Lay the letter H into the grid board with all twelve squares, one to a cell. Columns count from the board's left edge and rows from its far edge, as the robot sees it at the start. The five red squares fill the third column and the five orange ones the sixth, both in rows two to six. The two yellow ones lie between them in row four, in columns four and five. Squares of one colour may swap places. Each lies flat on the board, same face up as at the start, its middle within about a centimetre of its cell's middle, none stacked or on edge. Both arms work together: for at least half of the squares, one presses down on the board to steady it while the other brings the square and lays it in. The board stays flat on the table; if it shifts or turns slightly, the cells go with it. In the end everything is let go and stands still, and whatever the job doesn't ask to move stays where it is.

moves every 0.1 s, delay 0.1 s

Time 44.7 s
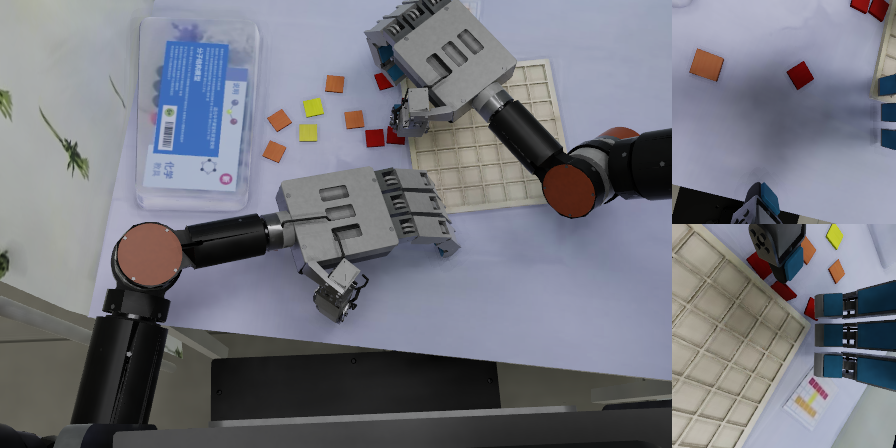C574 R520718360498600507507507401028e615648308 L506718296485598487566520573141e432689233

R501500498499501499500
R501500498
R500500498499501500500
R501500498498502500500
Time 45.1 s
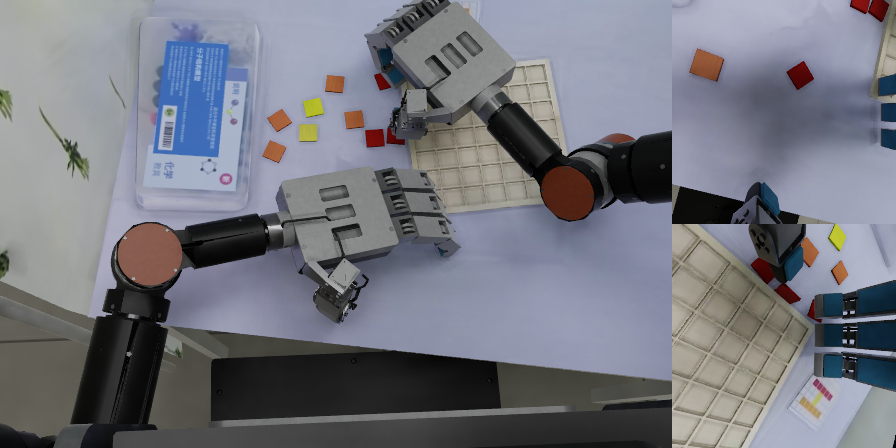C574 R520718360499600505506506400028e615648308 L506718296485598487566520573141e432689233

R500500497
R500500498499501499500
R501500498
R500498499
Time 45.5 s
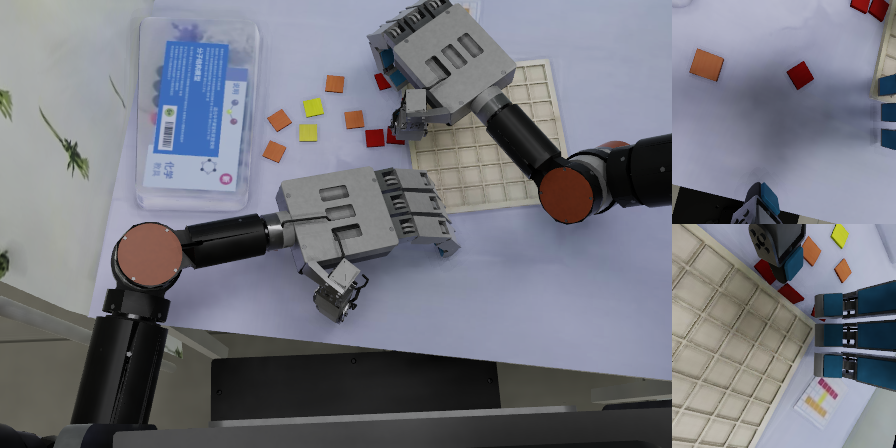C574 R520718358500600504504504400028e615647308 L506718296485598487566520573141e432689233

R500497500
R500498500
hold
hold
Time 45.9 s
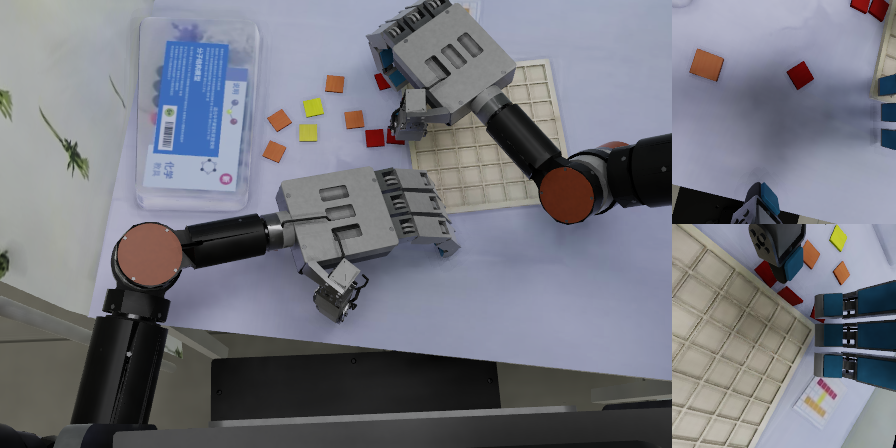C574 R520717358500600504504504400028e615647308 L506718296485598487566520573141e432689233

hold
R500504501
R500509501
R499510500
R499506500
R500506499
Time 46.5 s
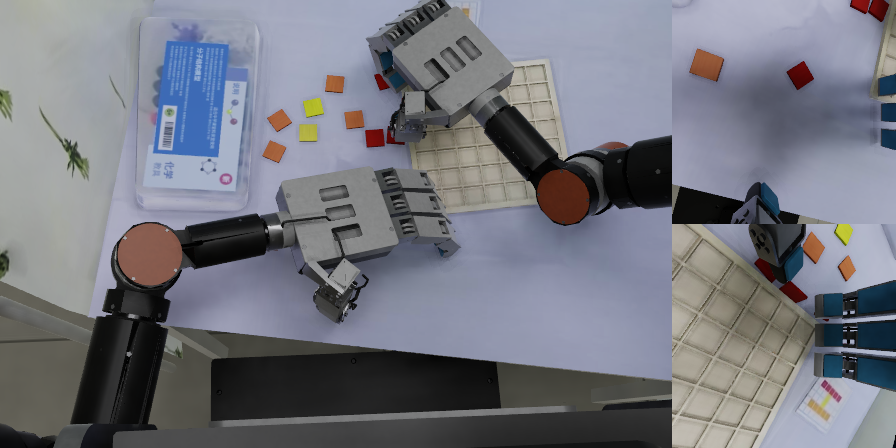C574 R520720359500600504504504400028e614649307 L506718296485598487566520573141e432689233

R500507499
R500505500
R500503500500501500493
R499502499500501500493
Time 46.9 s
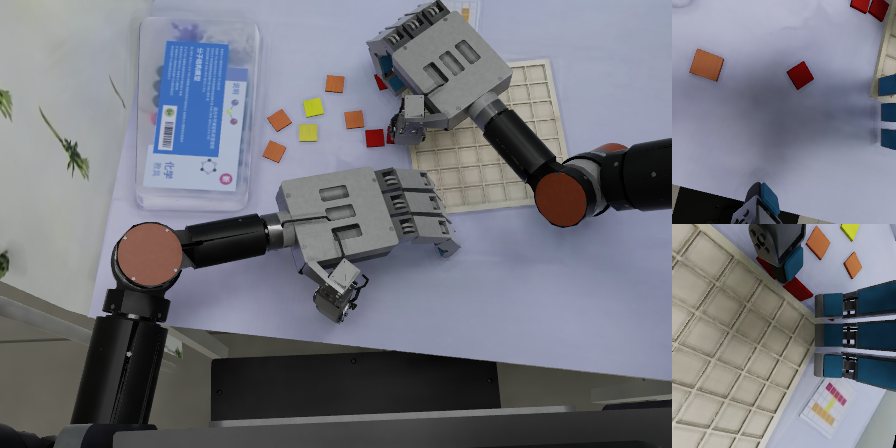C574 R520722359500600504504504400027e613650307 L506718296485598487566520573141e432689233

R499501499500500500486
R500500500500500500489
hold
hold
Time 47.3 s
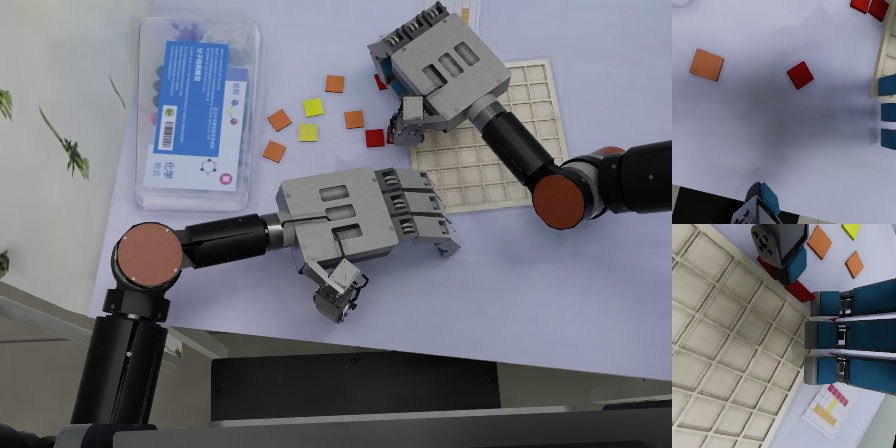C574 R520723359500600504503504400012e613651307 L506718296485598487566520573141e432689233

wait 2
R500499500
R500495500
R500491500
R500490500500500492500
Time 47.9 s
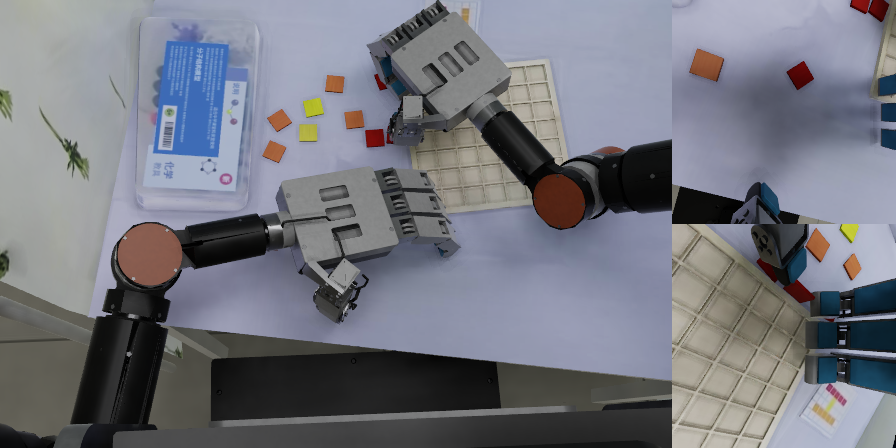C574 R520721359500600504503504400012e612649307 L506718296485598487566520573141e432689233

R500490500500500484500
R498489500499500484500
R497489500499501484500
R497493499500501491500
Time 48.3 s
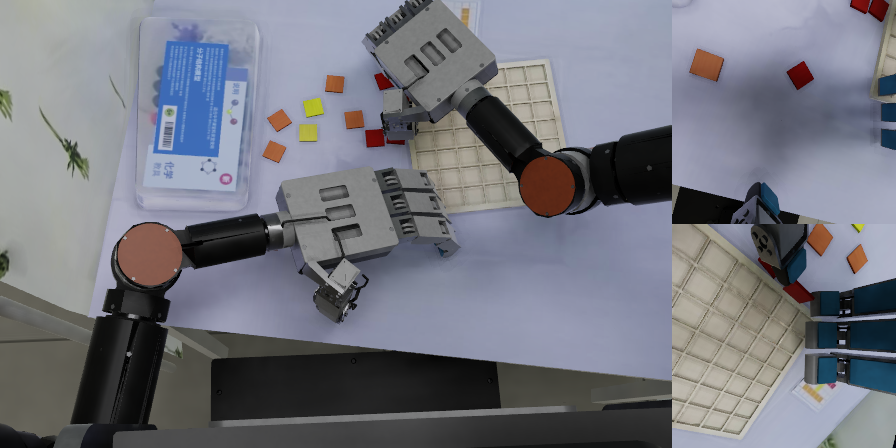C574 R521717359523597504503503400012e609643309 L506718296485598487566520573141e432689233

R497497498
hold
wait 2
Re500497501
R503501498500498500500e500491502
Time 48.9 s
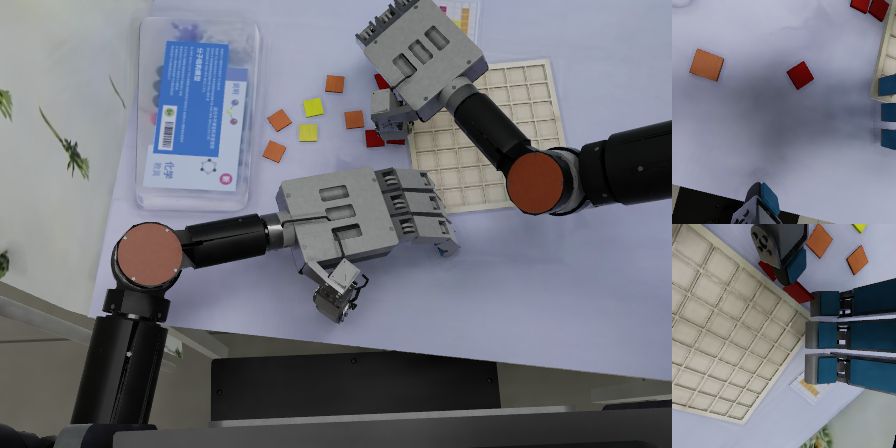C574 R520716359528596504503503400012e606639309 L506718296485598487566520573141e432689233

R508502497501497500500e500482503
R515503500501497499500e498476503
R523504502501497498500e498472502
R531503507e499471501
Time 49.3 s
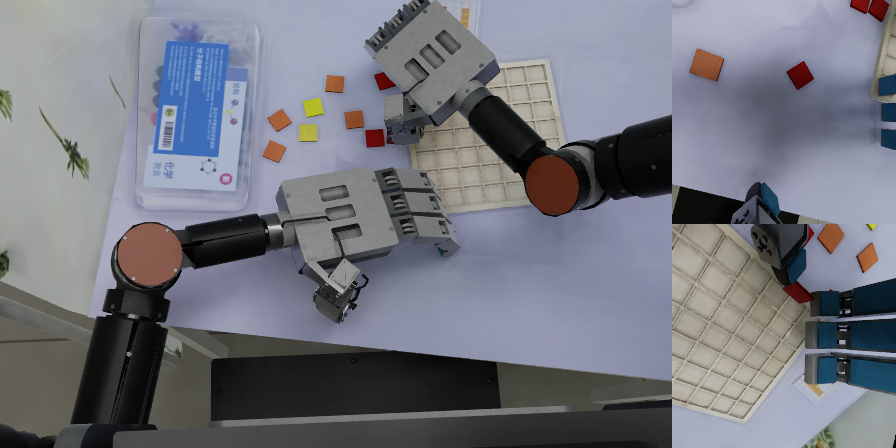C574 R526718358527596505507504400012e606631310 L506718296485598487566520573141e432689233

R536502511501500497500e499473500
R537501512501500496500e500476499
R532499511e500481499
R521498508501501498500e500489499
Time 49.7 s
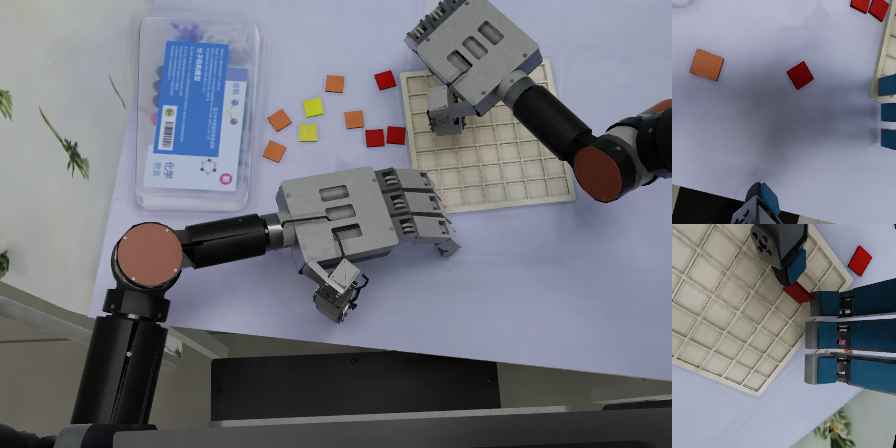C574 R540718363529595506508504400012e605621310 L506718296485598487566520573141e432689233

R508499504e500496500
hold
hold
hold
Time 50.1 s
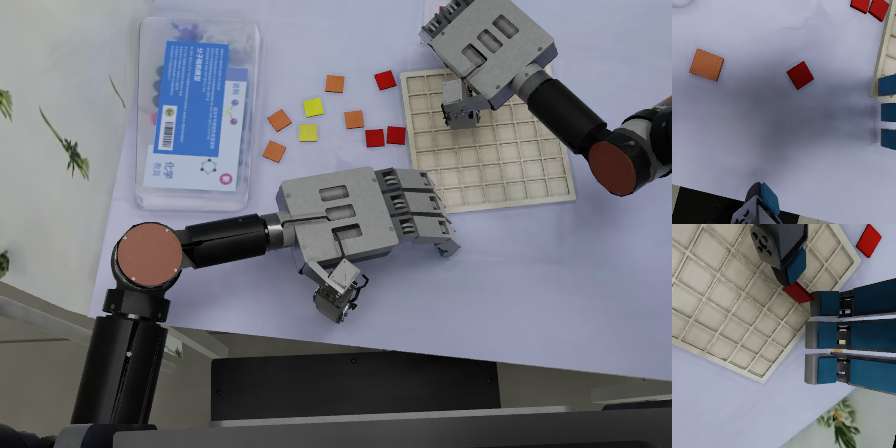C574 R542718364531595507507505400012e605620309 L506718296485598487566520573141e432689233

hold
R500506500
R500511500
R500510499
R500505500
R500503500
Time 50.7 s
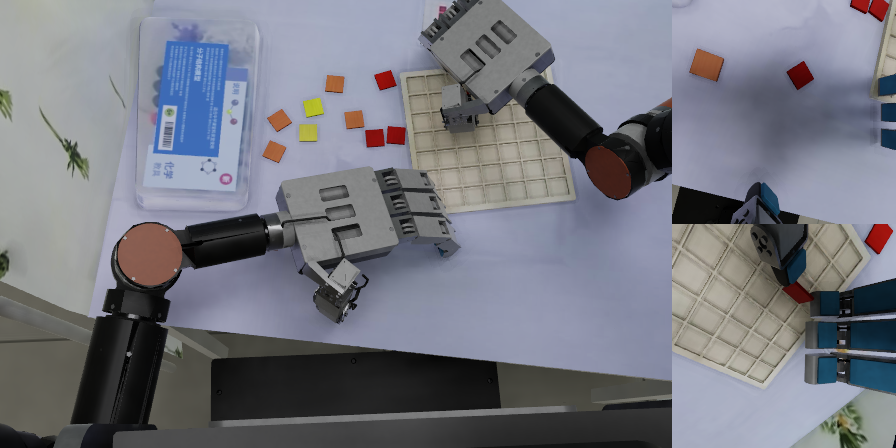C574 R542721364531595507507505400012e605622309 L506718296485598487566520573141e432689233

R500502500
hold
R500500500500500500522
R500500499500500500522
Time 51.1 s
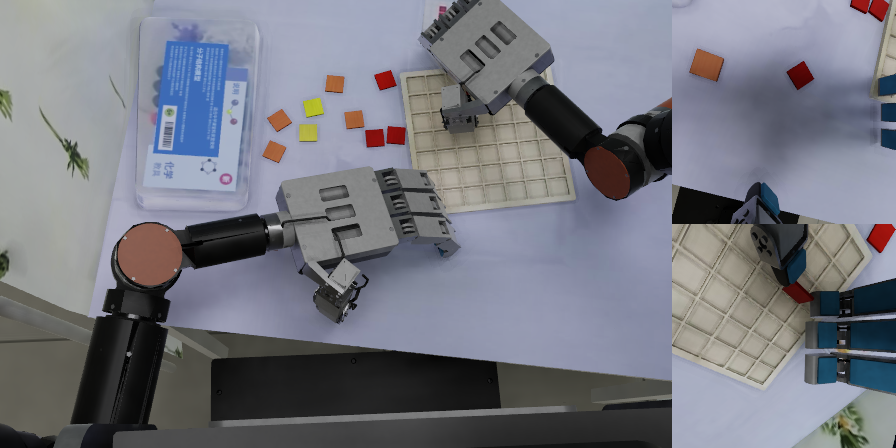C574 R542722364531595507507505400016e605623309 L506718296485598487566520573141e432689233

R499500499500500500509
R499499500
R500497500e505499501
R500495500e506498501
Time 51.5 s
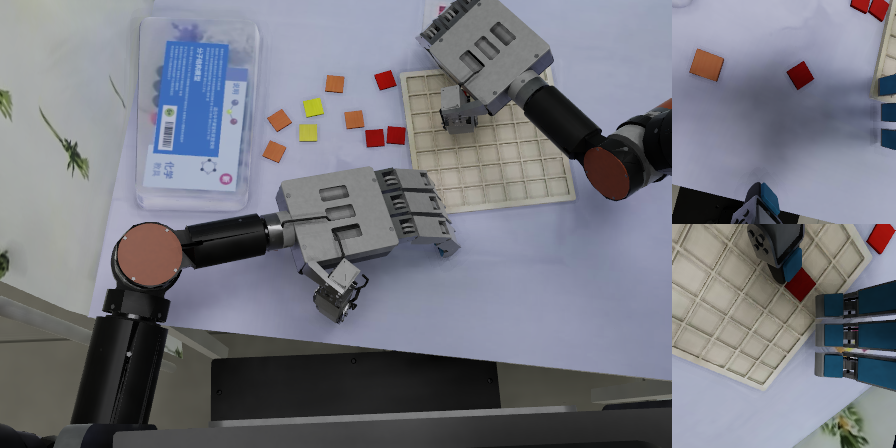C574 R542722364531595507507505400029e605623309 L506718296485598487566520573141e432689233

R500497506503496502488
R500499512506493503488
R502501514506493502500
R502501510505494502500
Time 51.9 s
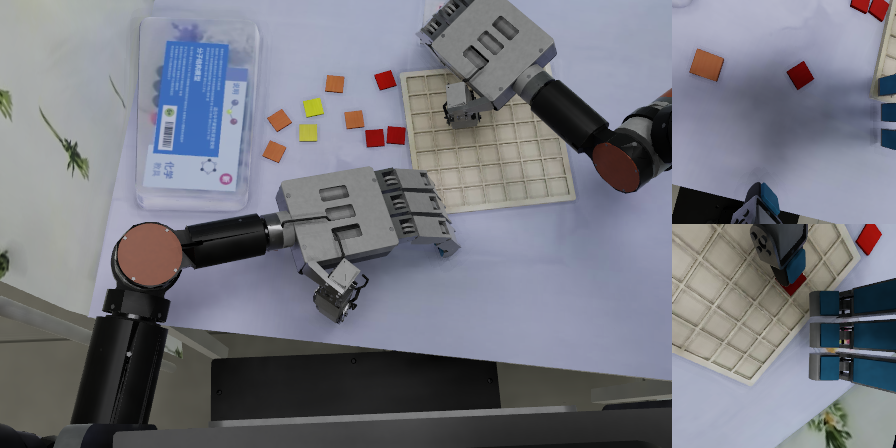C574 R541720368526595515515512402017e608625310 L506718296485598487566520573141e432689233

R501504505502498501500
R500507502
R501505501
R502502500
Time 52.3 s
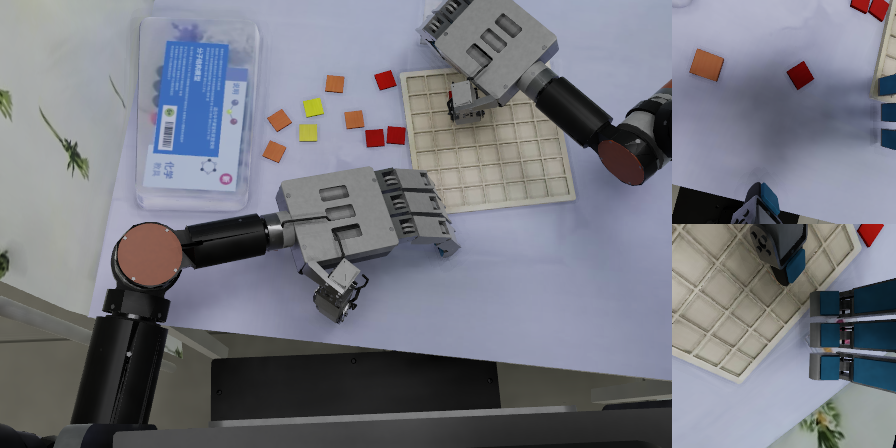C574 R542722370525595518517514402017e608628310 L506718296485598487566520573141e432689233

R503501500
R504501500
R502498500
R501496500
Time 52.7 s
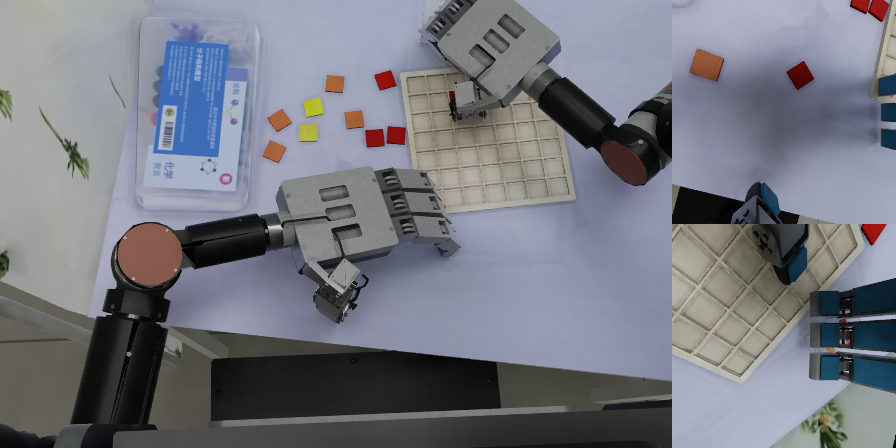C574 R543722370525595518517514402017e609628310 L506718296485598487566520573141e432689233

R497492498
R494489496
R493488496
R493488496
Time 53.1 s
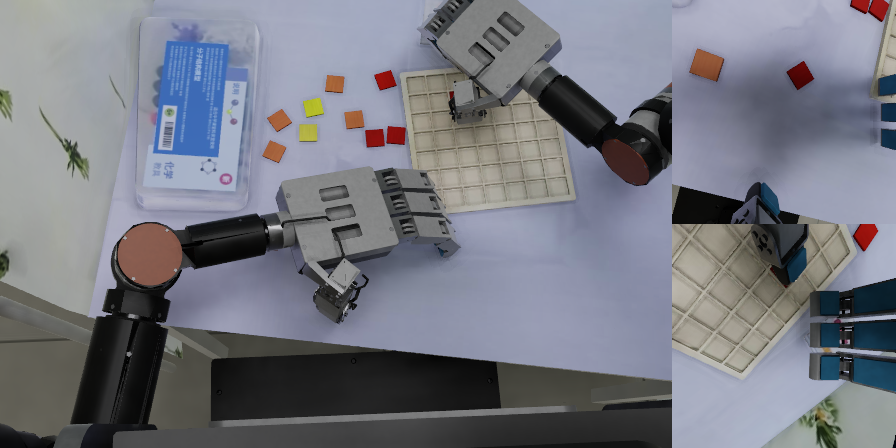C574 R542719369525595517517513402017e609625310 L506718296485598487566520573141e432689233

R493488495
R495492496
R498497499
hold
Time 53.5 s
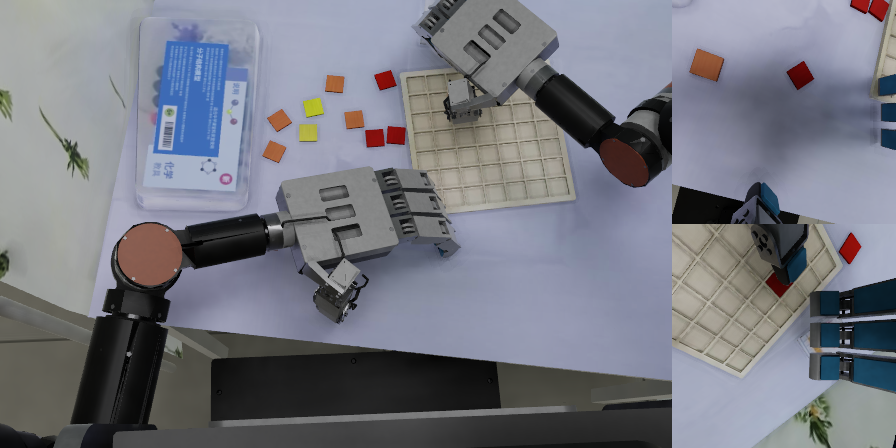C574 R540715367525595517517513402017e608622310 L506718296485598487566520573141e432689233

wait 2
R494500498500499500500e499502500
R480500495501497501500e496508500
R463501491501496502500e492516500
R450501488500495502500e489522499
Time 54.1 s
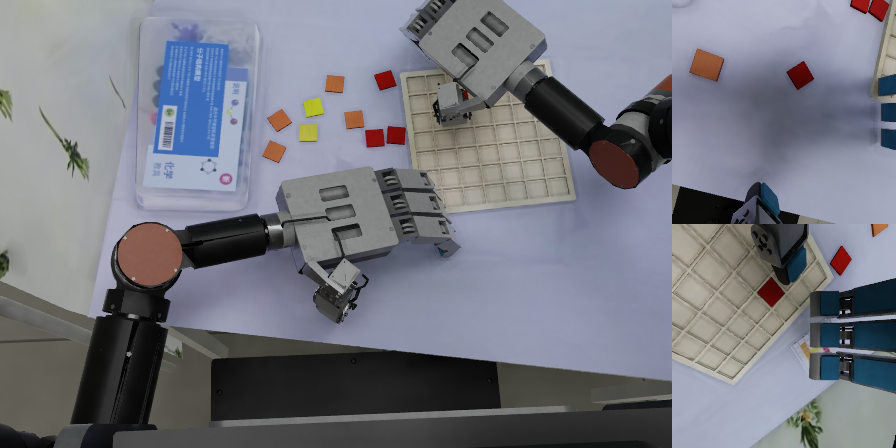C574 R531715365524595520520515403017e606626310 L506718296485598487566520573141e432689233

R445499488501495503500e487527497
R446497490501497503500e486531495
R452499492500499502500e486533493
R461502496499501502500e486534491
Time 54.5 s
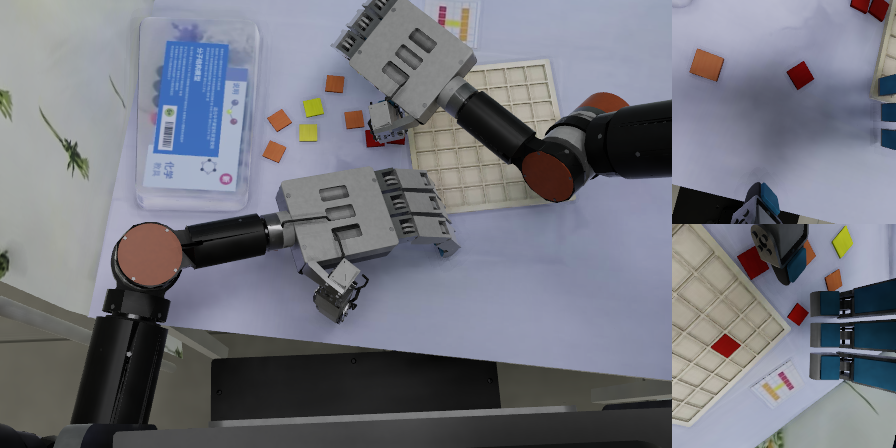C574 R511714360520595523525517405017e601636308 L506718296485598487566520573141e432689233

R472506499499503501500e488533490
R482509501498504500500e489529489
R490512500497504500500e492524490
R496512500497503499500e494518492
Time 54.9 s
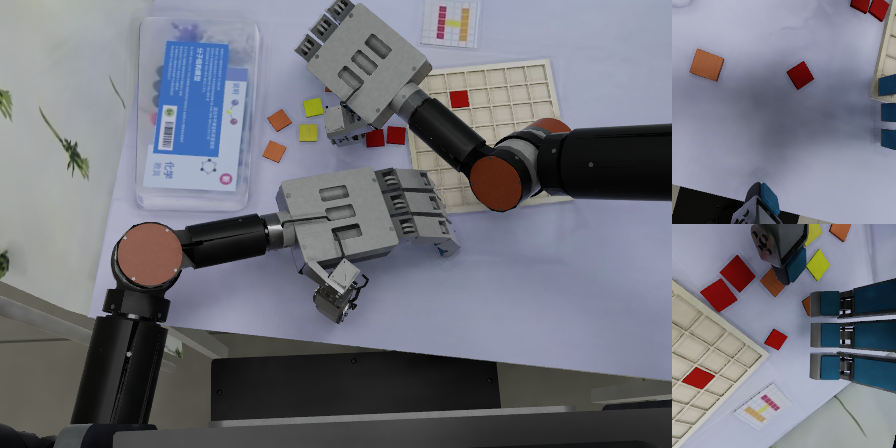C574 R500717360522595521521516404017e596649304 L506718296485598487566520573141e432689233

R498509499e497511495
R499503499e499504498
hold
hold
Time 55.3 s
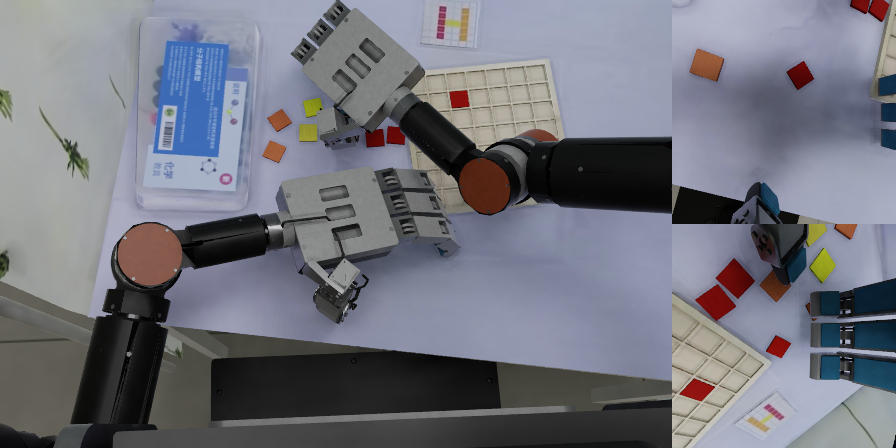C574 R500720360523596518520514403017e595654302 L506718296485598487566520573141e432689233

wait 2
R502505503
R504510506
R502507503
R500504500e493492500
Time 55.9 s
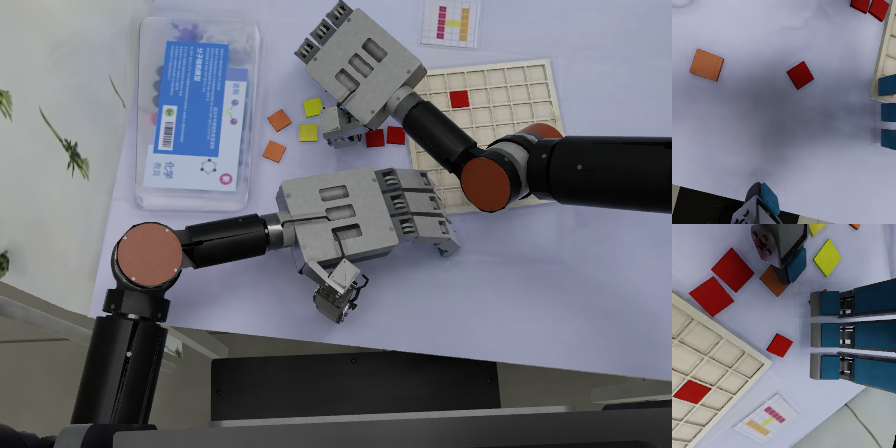C574 R501723361523596518520514403018e594654301 L506718296485598487566520573141e432689233

R500504500e492491500
R500502500
R500501500
R505501501
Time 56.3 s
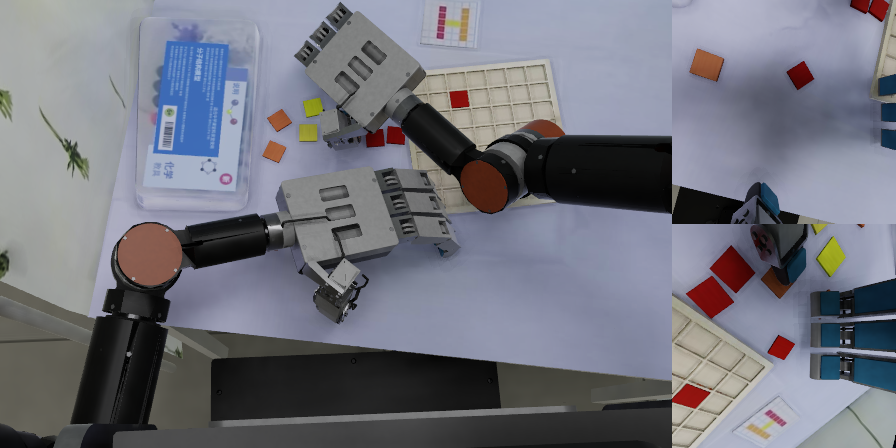C574 R501724361523596518520514403018e593652301 L506718296485598487566520573141e432689233

R510500501
R513500502500501500500
R514501503e508494505
R514501502500501500500e508493505
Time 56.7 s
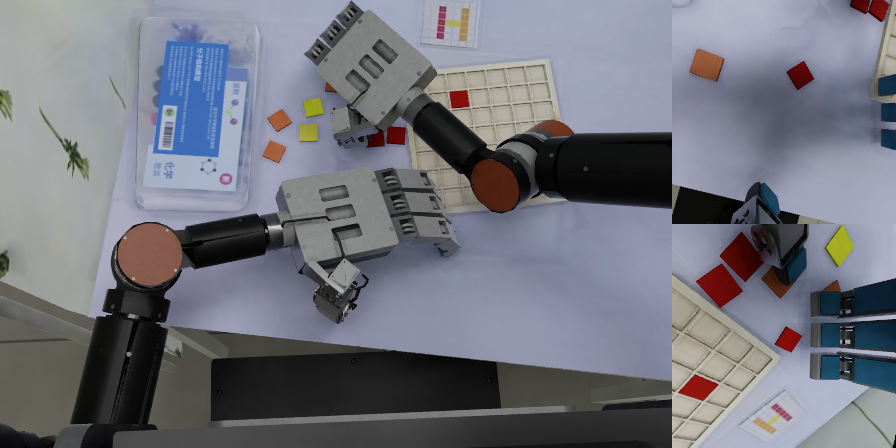C574 R504724362522596518519514403017e596652303 L506718296485598487566520573141e432689233

R511500502
R511500502500501499500
R513500502
R513500502
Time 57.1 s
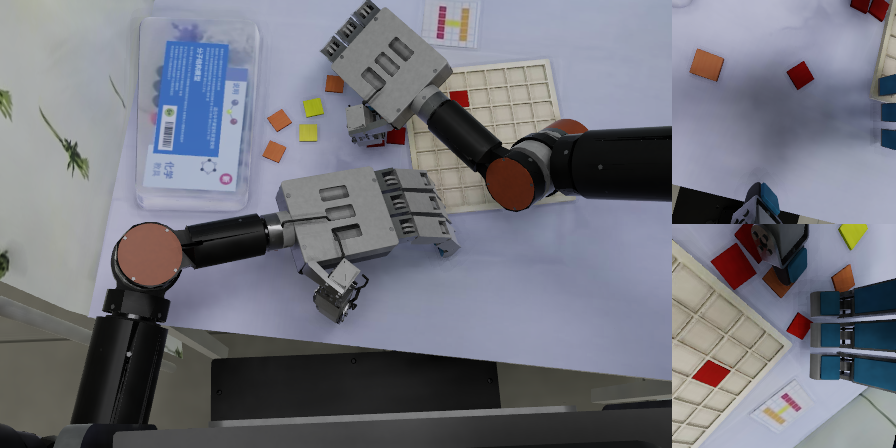C574 R510724363523596518518514403017e600650305 L506718296485598487566520573141e432689233

R512500502500501500500
R510500502
R509500501
R506500501
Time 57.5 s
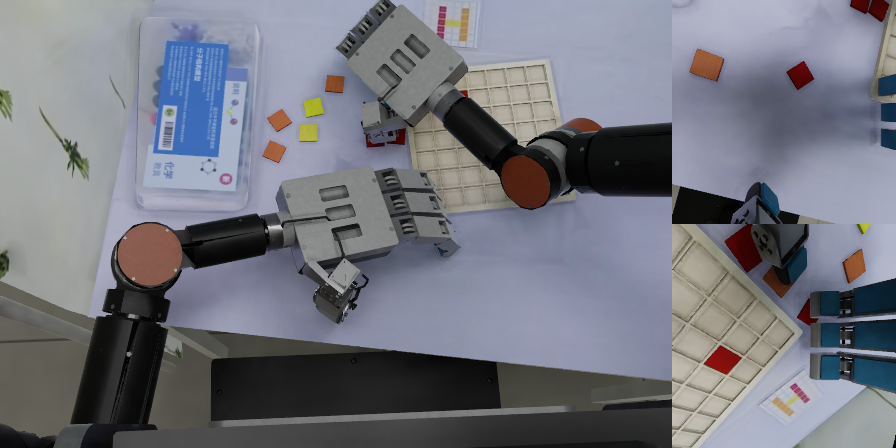C574 R514724364523596517517513402017e603649306 L506718296485598487566520573141e432689233

hold
hold
R500497500
R500494500
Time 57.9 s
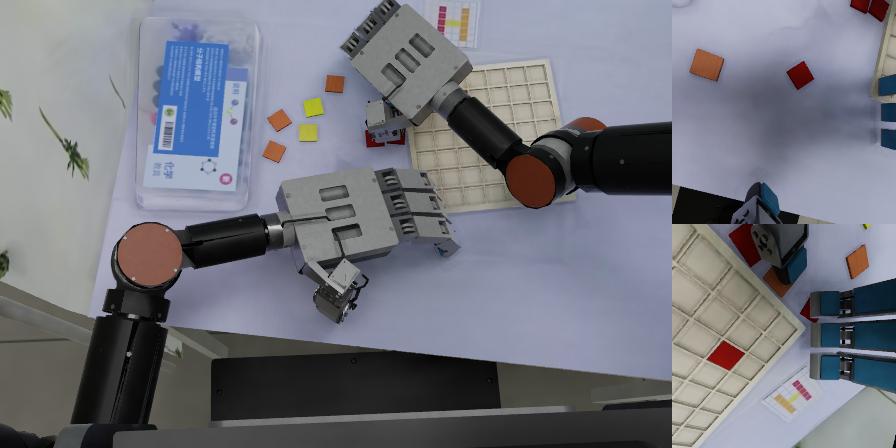C574 R515723364524596517517514402017e605649306 L506718296485598487566520573141e432689233

R498495500500500504500
R495498500499500507500
R496500500499500506500
R497499500500500506500
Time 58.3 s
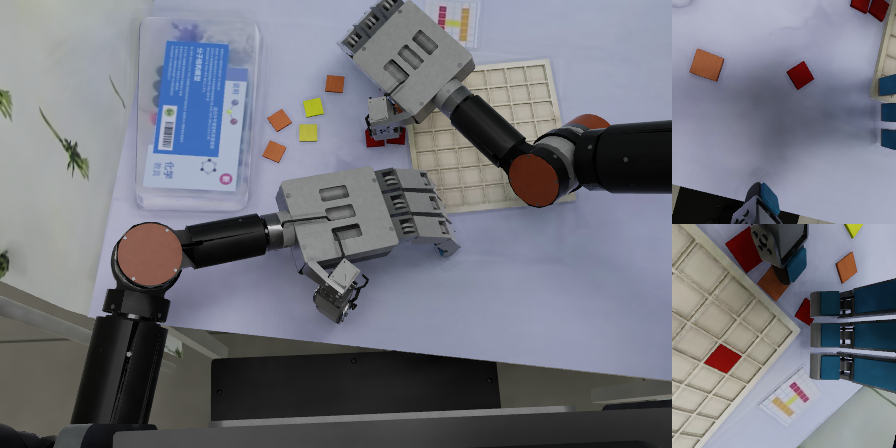C574 R513722364516597516516514402017e605649306 L506718296485598487566520573141e432689233

R497499500500500505500
R497500500499500504500
R497500499499500504500
R497499500500500504500
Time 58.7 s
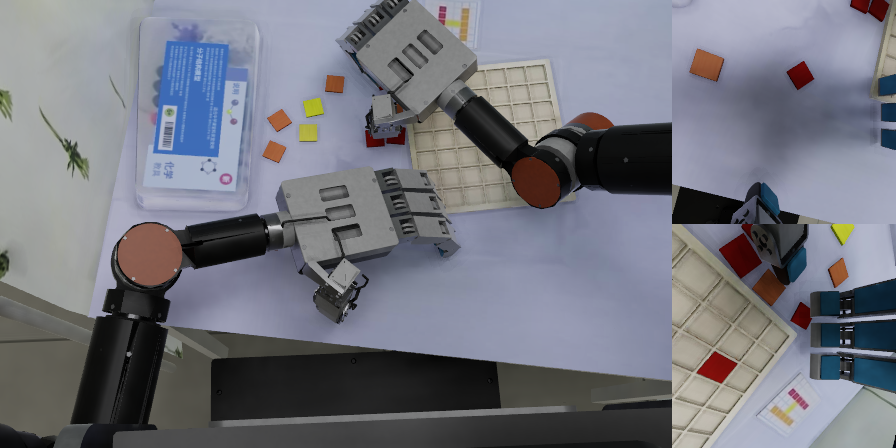C574 R512721364509598515515514402018e606650306 L506718296485598487566520573141e432689233

R498499500500500504500
R498500499500499503500
R498500500499499502500e497498500
R499500500499500503500
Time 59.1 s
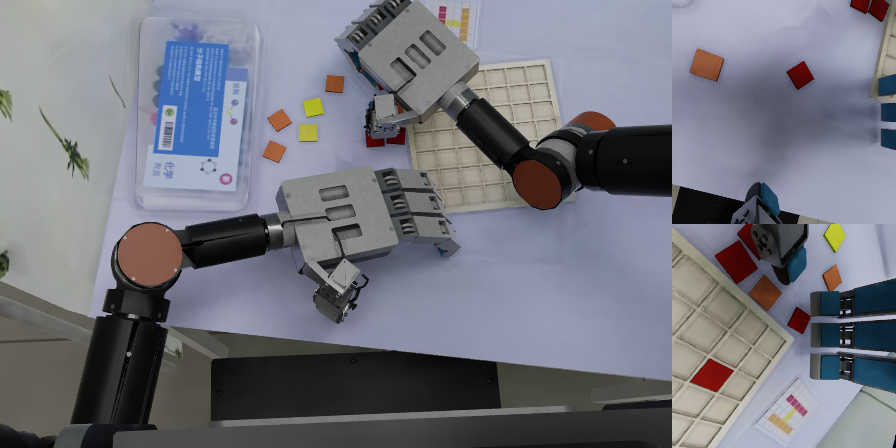C574 R511721363504599514515514402018e606651305 L506718296485598487566520573141e432689233

R498499500500500503500
R498500500500500502500
R498499500500500503500
R498500499500500503500
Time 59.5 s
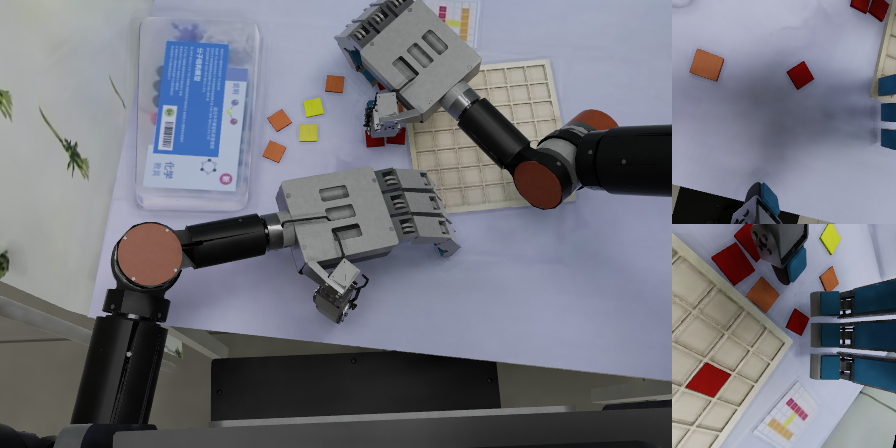C574 R510721363499599514514514402018e605652305 L506718296485598487566520573141e432689233

R498500500500500503500
R498500500499500503500
R498500500499500503500
R498499500
